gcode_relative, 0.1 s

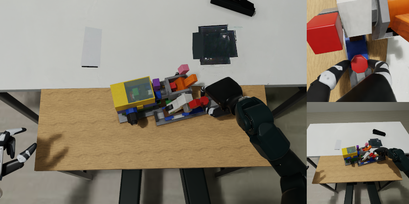R 472 -111 66, -1 38 -93, 99 10 3, 29, tips 7 74 188, 24 122 187, 7 87 132, -14 98 127, -34 112 121. L 324 350 229, 56 -83 0, 70 47 54, 37, tips 10 97 185, 0 140 196, 15 94 146, 37 102 140, 57 114 131. Camera 180 39 1017, 29 0 -96, 1 -100 0

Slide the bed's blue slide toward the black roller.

T1 G91 G1 X3.0 Y-3.0 Z-2.0 A0.1 B-0.2 C1.2 S0.6
T2 G91 G1 X0.0 Y0.0 Z0.0 A0.0 B0.0 C0.0 S42.1
